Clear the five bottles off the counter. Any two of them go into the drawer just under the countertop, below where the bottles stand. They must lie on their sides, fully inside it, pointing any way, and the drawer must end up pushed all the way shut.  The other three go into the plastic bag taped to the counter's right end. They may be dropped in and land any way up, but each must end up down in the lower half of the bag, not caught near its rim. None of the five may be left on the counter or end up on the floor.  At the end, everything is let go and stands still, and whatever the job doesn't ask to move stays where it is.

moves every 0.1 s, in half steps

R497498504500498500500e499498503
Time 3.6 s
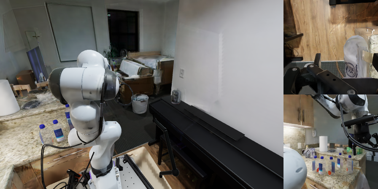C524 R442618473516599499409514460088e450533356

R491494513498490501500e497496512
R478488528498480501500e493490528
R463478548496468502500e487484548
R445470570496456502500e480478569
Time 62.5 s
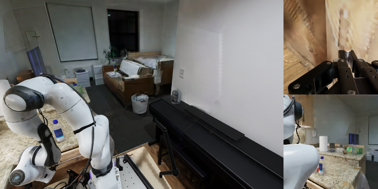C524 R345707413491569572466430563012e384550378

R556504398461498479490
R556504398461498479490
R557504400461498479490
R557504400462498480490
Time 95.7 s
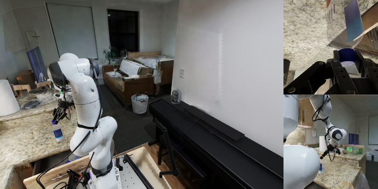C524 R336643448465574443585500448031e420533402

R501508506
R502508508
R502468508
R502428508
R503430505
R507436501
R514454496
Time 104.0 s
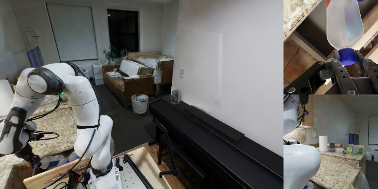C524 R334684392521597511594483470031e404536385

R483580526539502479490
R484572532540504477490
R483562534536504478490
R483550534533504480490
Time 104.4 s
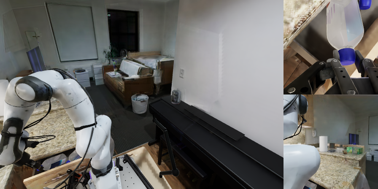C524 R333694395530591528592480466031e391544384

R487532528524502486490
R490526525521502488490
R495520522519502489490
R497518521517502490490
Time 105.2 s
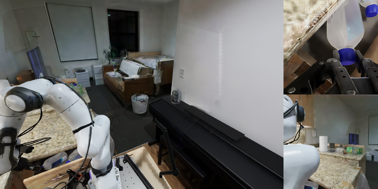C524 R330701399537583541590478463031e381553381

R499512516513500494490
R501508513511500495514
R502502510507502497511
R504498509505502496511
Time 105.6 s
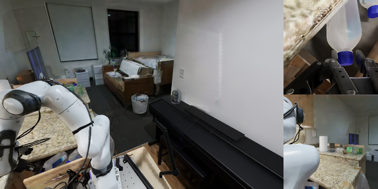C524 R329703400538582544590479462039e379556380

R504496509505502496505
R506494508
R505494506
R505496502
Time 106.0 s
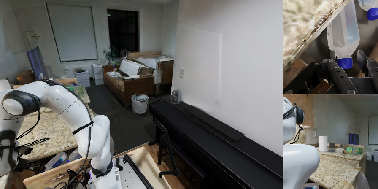C524 R330703401539581545590478461042e378556380

R504498500
hold
hold
hold
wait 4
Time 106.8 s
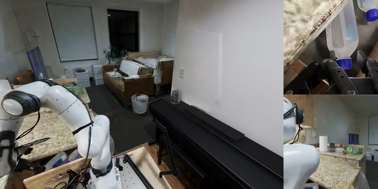C524 R330702401540580545589478461042e379556380

R494474492493494512460
R486448484488486526460
R481422478480480538460
R487400477478476543470
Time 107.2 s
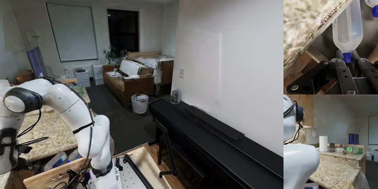C524 R325698399529586543593486466014e383551380

R507400472477468540481
R526412466476462533490
R548440455479454521500
R563466446481450511500
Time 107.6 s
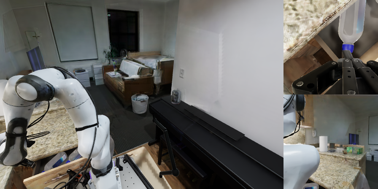C524 R324688395511592538598497479000e396541381

R569482439483448506500
R568490437484448503500
R564490439486446502500
R562490440486446502500
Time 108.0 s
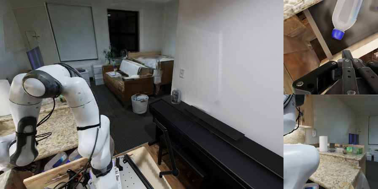C524 R332688386502594533600497502000e404536380

R561492442488446503500
R559496443488446503500
R547518458494452505500
R535536470498460505500
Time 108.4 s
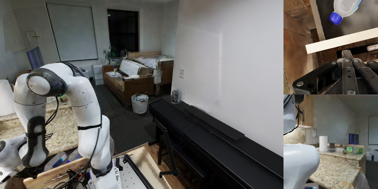C524 R339689378494596528596498526000e408535380

R523554483503468505500
R514568487504476505500
R507580488504478505500
R500584487504480505500
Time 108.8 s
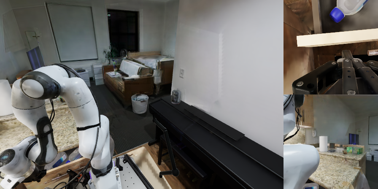C524 R342697378487594532592499540000e402537379

R489580496507482506500
R483574506511484508500
R473552526513490509500
R465534543519494511500
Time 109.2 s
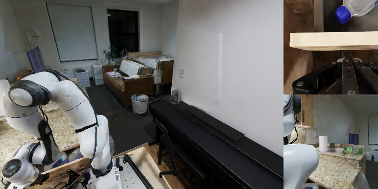C524 R341707380481591537589499546000e392544377

R460518552519496513500
R458508562522496514500
R455502570525498515500
R453502575525498515500
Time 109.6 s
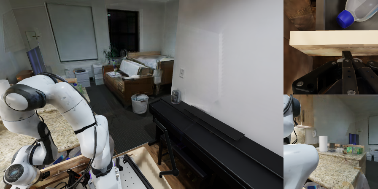C524 R336709387476585546588499547000e388547375

R454500577525498515500
R453500575525498515500
R453500575527498514500
R455498574527498516500
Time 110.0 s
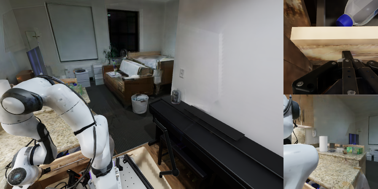C524 R330709398470577557588499547000e384550374

R455498574527498516500
R455500574527498516500
R458500571527498516500
R462500564524498513500
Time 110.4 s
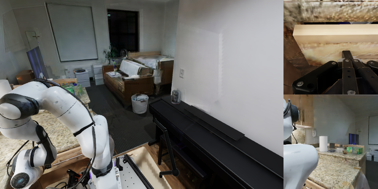C524 R324708409464564568588499547000e380555373

R468500555520498510500
R473502546512498507500
R476502538506498504500
R480502532
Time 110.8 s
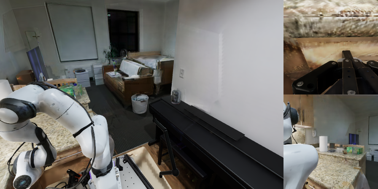C524 R320708415462558572588499547000e377558372

R486502522
R488502521
R490504520
R492504521
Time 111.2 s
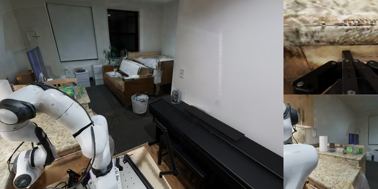C524 R318708417461556573588499547000e377559372

R491504522
R491504524
R493504523
R493504523
R493504523
R493504523
R493504523
R493504523
R493504523
R493504523
R504490503
R513474481
R525460459
R536446441
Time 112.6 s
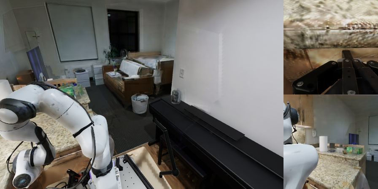C524 R318706416461556573588501547000e378557372

R551438425
R562434420
R565432423500498496540
R567432426499498494540
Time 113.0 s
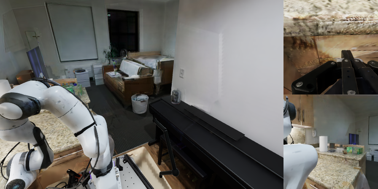C524 R322699405460556572588502547007e384552369

R556448449499498494540
R544462472499498494540
R534476493499498494540
R529486502499500494535
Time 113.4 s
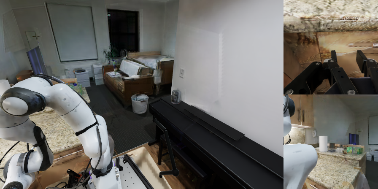C524 R325695400459556572588502548044e389547368

R525490501499500494526
R524492500499500494517
R520492500499500494508
R514492498
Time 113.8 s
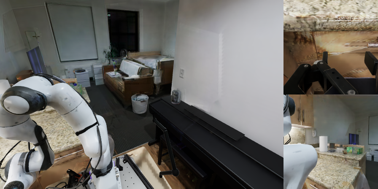C524 R327694400461557572588500548066e390546368

R508494498
hold
hold
R497506499
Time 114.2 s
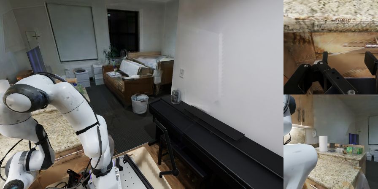C524 R328693400461557572588499548066e392545369

R497506499
R496506497
R496506497
R496506497
R497506499
R497506499
R497506499
R497506499
R496504502
R496504502
R498504501
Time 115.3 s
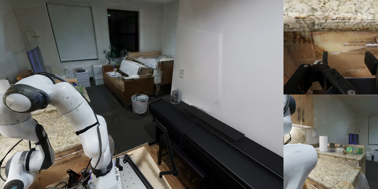C524 R328693400461557572588499548066e391545369

hold
hold
hold
hold
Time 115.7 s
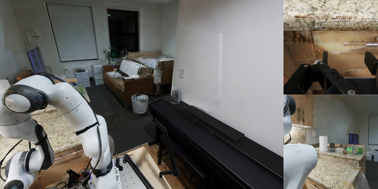C524 R328694400461557572588499548066e391546369

hold
hold
hold
hold
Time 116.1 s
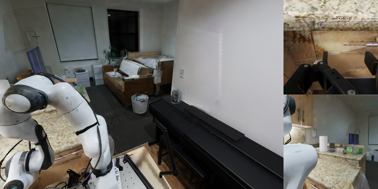C524 R328694400461557572588499548066e391546369

hold
hold
hold
hold
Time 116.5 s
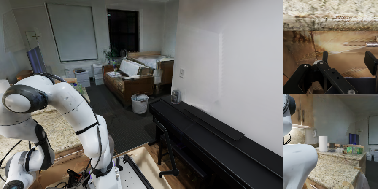C524 R328694400461557572588499548066e391546369

hold
hold
hold
hold
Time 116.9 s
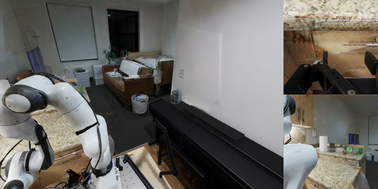C524 R328694400461557572588499548066e391546369

done
